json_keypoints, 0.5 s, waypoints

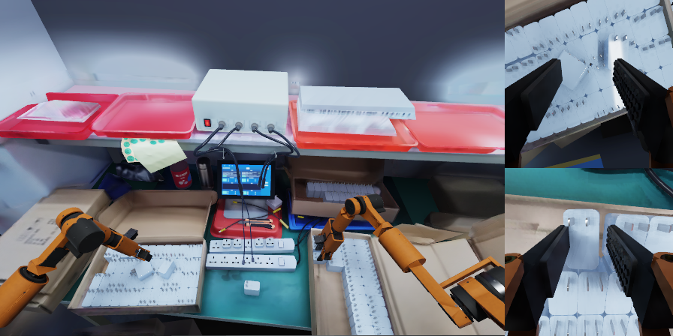R 519 -262 69, 6 10 -99, 100 -4 6, 33. L 443 369 208, 24 -10 -97, -35 -94 1, 46. Base. Camera 53 0 961, 73 0 -68, 0 -100 0
{"right": {"points": [511.4, -274.1, 188.2, 492.4, -260.9, 67.5, 545.6, -263.1, 70.6]}, "left": {"points": [414.0, 380.7, 323.8, 431.0, 338.0, 208.1, 454.2, 400.2, 207.6]}, "base": [0.0, 0.0, 0.000]}

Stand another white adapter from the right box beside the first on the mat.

{"right": {"points": [495.8, -271.5, 187.8, 477.0, -258.2, 67.2, 529.4, -260.2, 70.2]}, "left": {"points": [414.2, 380.5, 323.9, 430.7, 337.0, 208.1, 454.5, 401.1, 207.6]}, "base": [0.0, 0.1, 0.001]}
